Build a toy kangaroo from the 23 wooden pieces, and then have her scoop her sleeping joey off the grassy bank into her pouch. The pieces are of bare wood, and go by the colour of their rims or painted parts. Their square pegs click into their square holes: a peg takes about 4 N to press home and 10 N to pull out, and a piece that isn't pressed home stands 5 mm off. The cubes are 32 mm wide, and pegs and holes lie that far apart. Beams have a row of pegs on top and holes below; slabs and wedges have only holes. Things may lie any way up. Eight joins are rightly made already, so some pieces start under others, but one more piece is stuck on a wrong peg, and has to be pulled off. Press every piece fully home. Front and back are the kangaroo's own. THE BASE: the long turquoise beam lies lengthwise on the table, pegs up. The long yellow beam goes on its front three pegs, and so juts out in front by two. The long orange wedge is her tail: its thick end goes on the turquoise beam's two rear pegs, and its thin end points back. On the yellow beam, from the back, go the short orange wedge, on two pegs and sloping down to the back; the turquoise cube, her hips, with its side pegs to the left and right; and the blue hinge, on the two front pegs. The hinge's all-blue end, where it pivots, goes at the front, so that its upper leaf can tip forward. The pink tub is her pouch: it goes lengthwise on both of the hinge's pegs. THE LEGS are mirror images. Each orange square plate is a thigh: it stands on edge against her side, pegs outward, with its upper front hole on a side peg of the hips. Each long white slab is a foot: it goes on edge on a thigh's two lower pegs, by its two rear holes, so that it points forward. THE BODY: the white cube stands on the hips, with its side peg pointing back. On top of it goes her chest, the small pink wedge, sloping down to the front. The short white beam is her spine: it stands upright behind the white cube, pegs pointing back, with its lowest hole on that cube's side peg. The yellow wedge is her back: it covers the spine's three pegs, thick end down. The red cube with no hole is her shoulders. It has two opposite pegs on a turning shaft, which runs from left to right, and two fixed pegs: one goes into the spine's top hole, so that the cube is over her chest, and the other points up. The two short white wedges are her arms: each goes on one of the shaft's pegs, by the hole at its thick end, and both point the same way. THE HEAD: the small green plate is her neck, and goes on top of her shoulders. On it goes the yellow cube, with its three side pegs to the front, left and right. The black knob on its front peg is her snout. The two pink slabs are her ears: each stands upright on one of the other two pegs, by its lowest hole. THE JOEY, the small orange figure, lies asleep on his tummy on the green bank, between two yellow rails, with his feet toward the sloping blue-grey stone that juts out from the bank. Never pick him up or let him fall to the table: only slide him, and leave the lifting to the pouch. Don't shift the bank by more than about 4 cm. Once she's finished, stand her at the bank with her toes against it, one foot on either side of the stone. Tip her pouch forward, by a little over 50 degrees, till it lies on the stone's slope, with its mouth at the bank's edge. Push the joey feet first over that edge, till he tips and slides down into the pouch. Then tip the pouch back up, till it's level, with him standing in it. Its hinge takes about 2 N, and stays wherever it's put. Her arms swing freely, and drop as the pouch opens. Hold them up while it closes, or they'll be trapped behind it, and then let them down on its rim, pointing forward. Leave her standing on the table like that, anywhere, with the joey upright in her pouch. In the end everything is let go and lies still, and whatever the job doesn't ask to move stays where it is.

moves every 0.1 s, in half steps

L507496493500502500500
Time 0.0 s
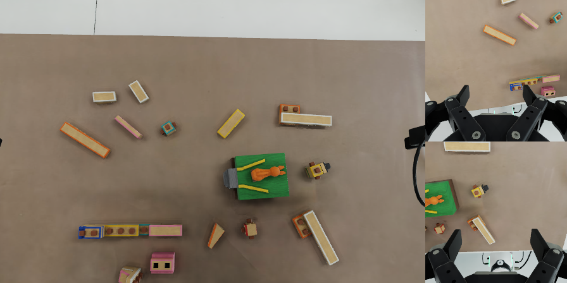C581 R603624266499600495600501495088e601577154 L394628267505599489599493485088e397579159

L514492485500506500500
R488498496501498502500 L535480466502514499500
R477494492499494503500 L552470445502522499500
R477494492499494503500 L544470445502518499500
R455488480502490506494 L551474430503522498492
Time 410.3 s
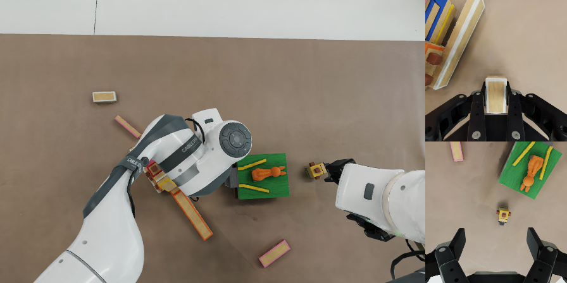C581 R567640243500600499453500588080e613576132 L494712277478597510547502588032e434605187

R503502498 L517506525509496499490
L515506521507496500490
R499502506 L511504516
R497500507 L509500513
R497500507 L506498513
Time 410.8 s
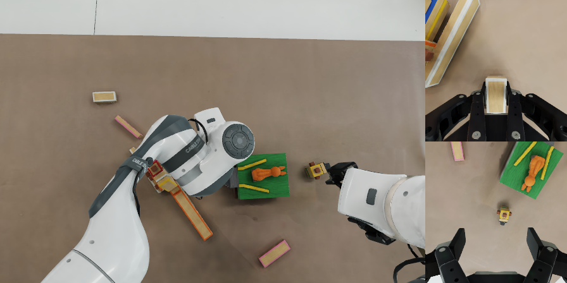C581 R567641242500600500452500588080e614576130 L496712279478597512545499589032e436606187

R497500507 L501498509
R497500507 L498498504
R497500507 L496498501
R497500507 L495498496
R497500507 L495498496
R497500507 L495498496
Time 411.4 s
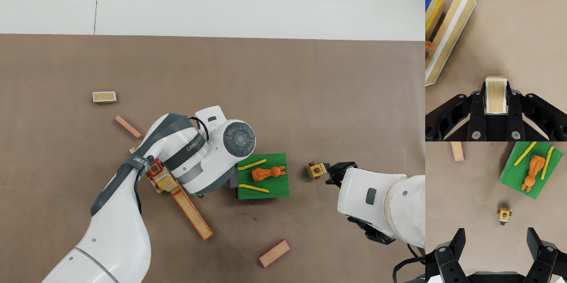C581 R567641242500600500452500588080e613576131 L497712280479597513545498589032e436607188

R497500507 L495498496
R498498504 L496498498
L496498498
hold
hold
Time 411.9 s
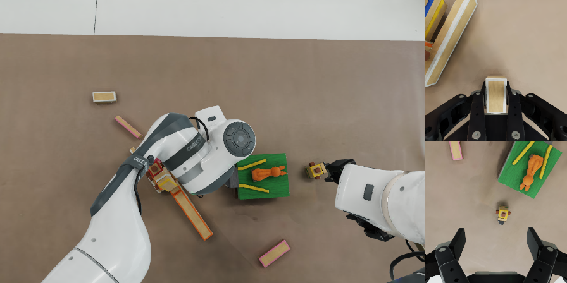C581 R567641243500600500453500588080e613576132 L497713280478597512545499589032e436607188

R502500496
R501500494
R501500494
R501500494
R501500494
R501500494
R502500496 L497498499500500500516
L497496499500500500516
L499490498500500500516
L503482498500500500509
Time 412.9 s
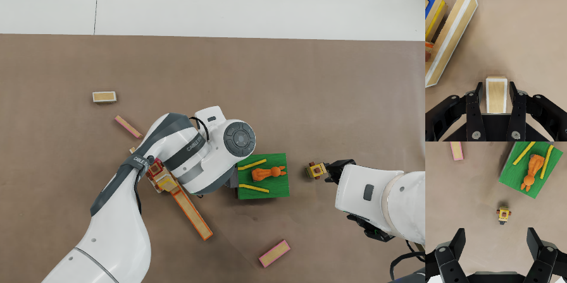C581 R567641243501600500453501588080e613576132 L496712280478597512545499589048e436606187

L507462495499502498500
L510444493499504498500
L506428488498514497500
L501420484495522496500
L491420480494534495500
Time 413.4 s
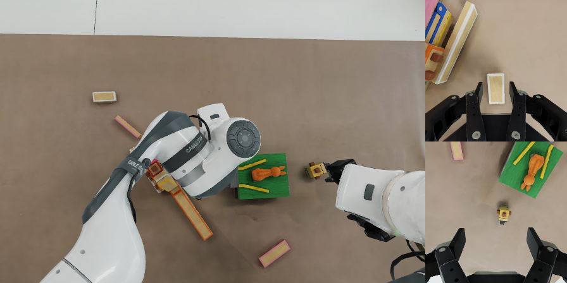C581 R567641243501600499453501588080e613576132 L497702279478597514551499586048e434603185

L481424476491542494500
L472430471488548494494
L468434464487550492494
L467434460487552492493
L469436456488552489500
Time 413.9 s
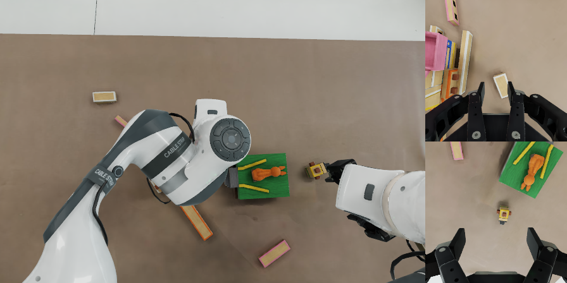C581 R567641243501600499453501588080e613576132 L493688278483597515575503566041e428595180

L471438454488552489500
L472442453489552488500
L474450455489552488500
L474460455491550487500
L473472458493550486500
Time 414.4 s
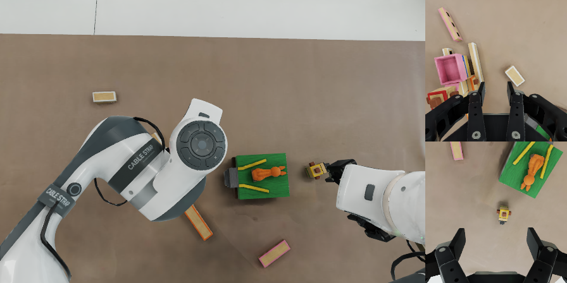C581 R567641243500600500453501588080e613576132 L487676273489598514593505537040e420588173

L474480459493550486500
R488496504501502502500 L473484461495552486494
R477494509500504500500 L473484461497552485494
R454484522500510500500 L474482459497550485493
R429474535500516500500 L474482459498548487500
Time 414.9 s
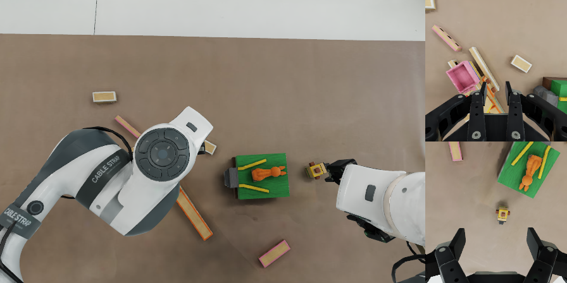C581 R566639243500600501454499589080e612576132 L480673269496599513600503505034e414583166

R429476537498516501500 L482486467498536487500
R417486548497518499493 L486488469501532487500
R408496557496522498493 L487488470501532487500
R406502561495524496493 L488488472501532487500
R401518561495526496500 L485486471503532486500
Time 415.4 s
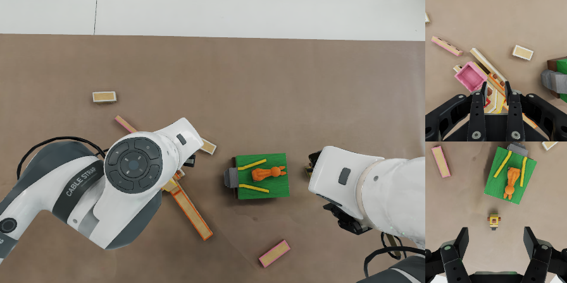C581 R553635249499600502464498593073e606575139 L476670266501599513598502482033e411581160

R400532562495528496500 L483484473503534486500
R403540560494530499500 L483486473503532486500
R404550562496530498494 L483484473503532486500
R404556564497532499494 L482484474503532486500
R402560566500532500494 L483484475504532485500
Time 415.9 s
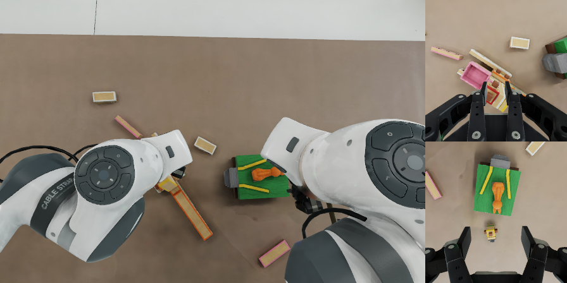C581 R539641256500600500480500598067e596576149 L472668263505599513592500461033e407579155

R423548554500524500500 L488488479503522486500
R422550552500524500500 L488490479504522488500
R419552551498526501500 L488490479505526487500
R409558556501530502500 L485490479505530487500
R422550549501524502500 L487490482505522487500
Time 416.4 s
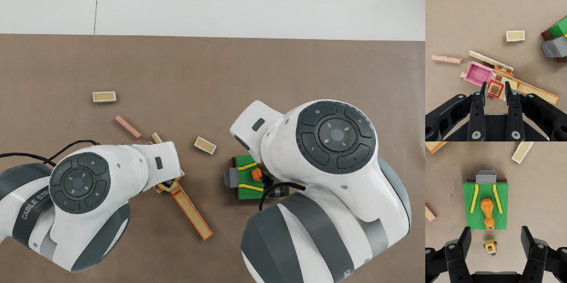C581 R529648262500600500495500600067e588579157 L468666261509599513583500445033e405578150

R420558550500524500495 L482494478505522487500
R419564549498524501495 L480498475505524487500
R414572552500528500495 L476502473507528485500
R414584552500528500500 L472508471507530485500
R416596551500526500500 L468512468509532484500
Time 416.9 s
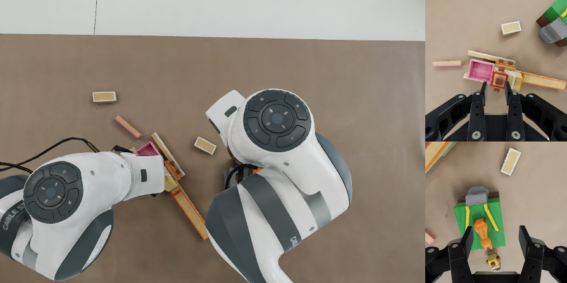C581 R519658268500600500510500600062e580583165 L463667258513598512572500431033e402577146

R421600548501526502500 L469516466509532484500
R429604545501524502500 L474518469507526485500
R434606541501524502500 L481518472508522487500
R437608536498522501500 L487518475508518487500
R447584529498516501500 L496510481505512487500
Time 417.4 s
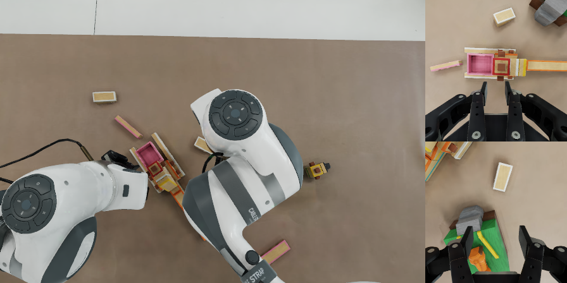C581 R510674273500600500523500597062e573589172 L457672254516598512559500419033e400577142

R449584528500516500500 L501506484505508487500
R446588530501518502500 L505502489505504487500
R441600531501520502500 L509502492505502487500
R451584527501516502500 L510500490504500488500
R451592527501516502500 L510496490504500488500
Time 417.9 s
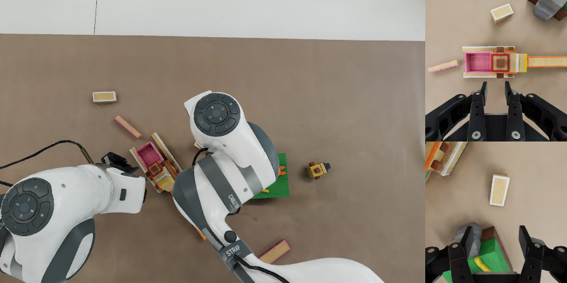C581 R505686276501600500531500595062e568594177 L456674254517598512556501417033e399577141

R451592527501516502500 L512494492504500488500
R451592527501518502500 L511492495504500488500
R454584525500516500500 L511492495504498488500
R456578524500512500500 L511492495504498488500
R459570521501510502500 L509494492502498489500
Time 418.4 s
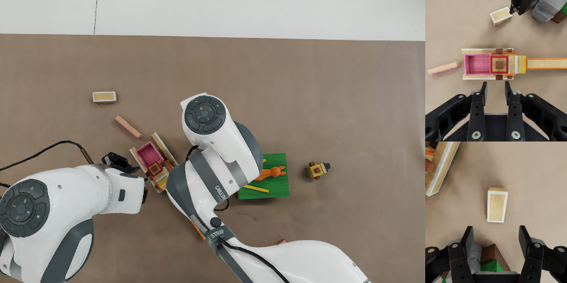C581 R501697278501600499538500592062e563599180 L457674254520597513556500417033e399577140

R462562519501510502500 L504494492502500492500
R467556516501508502500 L503496493
R469552514501508502500
R470548513501506502500
R472544512501506502500
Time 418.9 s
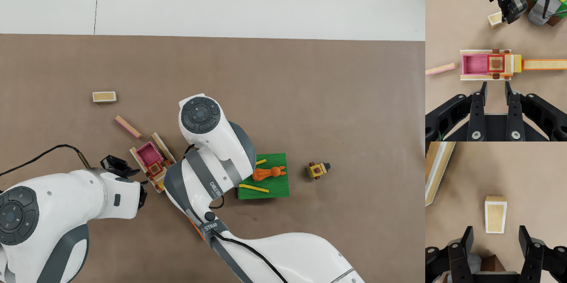C581 R499702279501600500541500591062e561602182 L458673252522596514556499417033e397577138

R472544512 L502502503
R474546511 L501502504
R474546511 L501502504
R475542510 L501502504
R475538510 L501502504
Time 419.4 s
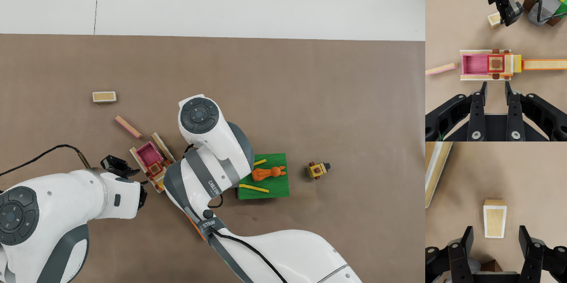C581 R499704280501600500542500591062e560603183 L458673252523596514556499417033e397577138

R476534507 L501502504
R476530507 L501502504
R476530507 L501502504
R476530507 L501502504
R481528508 L501502504
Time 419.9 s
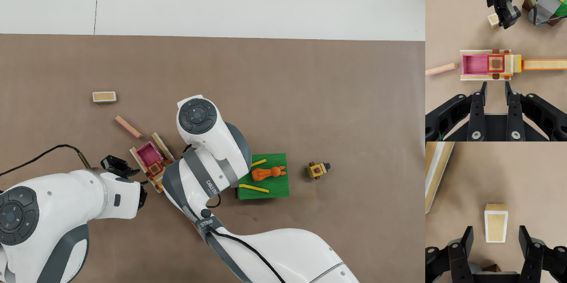C581 R497706280500600500542500591062e560604184 L458673252523596514556499417033e397577138

R486522507 L501502504
R495512506 L501502504
R498500504 L501502504
R503494501 L501502504
R504492499 L501502504
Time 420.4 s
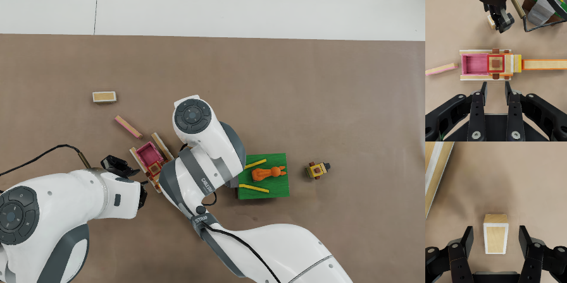C581 R495709281500600500543500590062e558607185 L458673252522596514556499417033e397577139

R506494498 L501500504
R507496495 L501500504
R505496494 L501498504
R504496492 L501498504
R504496492
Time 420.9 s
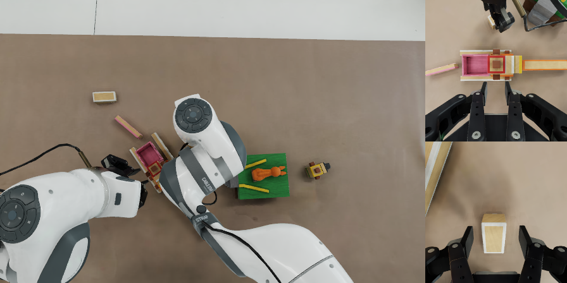C581 R495709282500600500543500590062e558607185 L458673253522596514556499417033e398577139

R504496492
R504496492
R504496492
R504496492
R504498492
R503498493
R502500496
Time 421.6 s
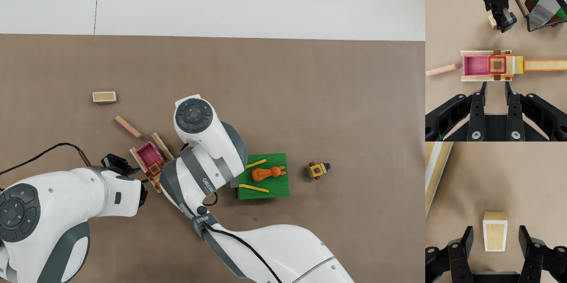C581 R496708281500600500543500590062e558607185 L458673253522596514556499417033e398577139

hold
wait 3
R498506501 L499506496
R498512501 L498510494
R498522501 L498520494
R498528504 L498526494
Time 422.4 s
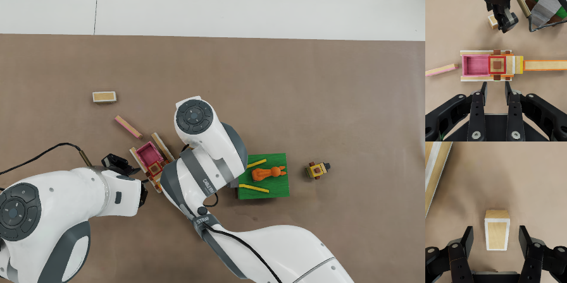C581 R496709280501600499543501590062e558606184 L458674253522597513556498417033e398577140

R496526505 L498526494
R492524510 L501526497
R489522512 L502526499
R487520514 L502524499
R489518515 L504524499
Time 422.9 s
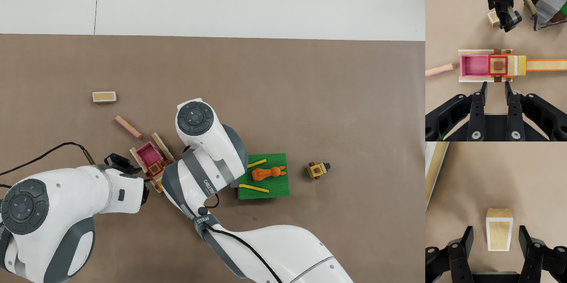C581 R497711279501600498543501590062e558606184 L458677253522597512556498417033e399577142

R489518515 L506524498
R489516515 L506520498
R489516515 L505516497
R489516515 L505514497
R490516514 L505510497
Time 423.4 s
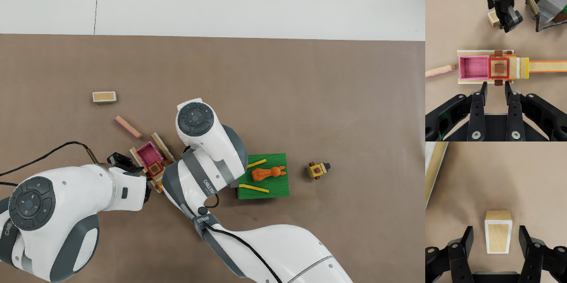C581 R497712279500600499543500590062e558607185 L459680254522597512556498417033e400577143

R491514511 L504508495
R493508507 L504508495
R495500506 L504506495
R495496506 L504506495
R496494505 L503506493
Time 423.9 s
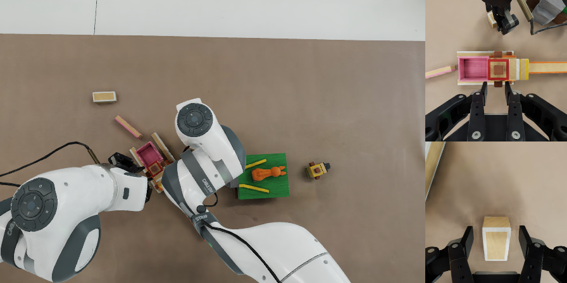C581 R496714281500600500543500590062e557608185 L459680254522597513556498417033e400577144

R498496501 L501506494
L499502496
L498498497
R503502498 L498496497
R503500498 L499496498
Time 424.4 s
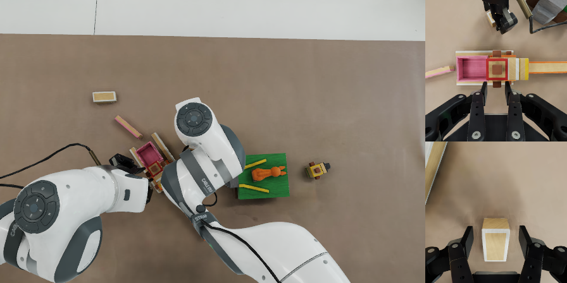C581 R495713281500600501543500590062e557608185 L459681254522597513556499417033e400577144

L499496498
L499496498
L499496498
L499496498
L499496498
L499496498
L499496498
L499496498
L498496497
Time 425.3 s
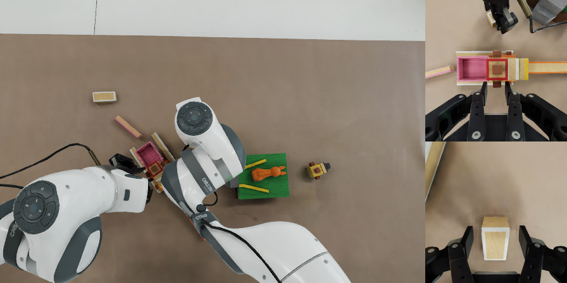C581 R496713281500600500543500590062e557608185 L459681254522596514556499417033e400577143

L498498497
hold
L498502497
L498502497
hold
R500500500500500500460 L499500498500498500467
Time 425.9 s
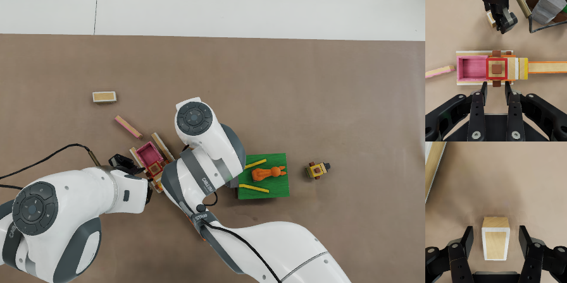C581 R496713281500600500543500590061e557608185 L459681254522596514556499417032e400577143

R500500500500500500460 L499500498500498500467
R500500500500500500460 L500500500500498500469
R500500500500500500460 L500500500501500502486
R500500500500500500469 L500500500501500502487
R500500500500500500469 L500500500501500502487
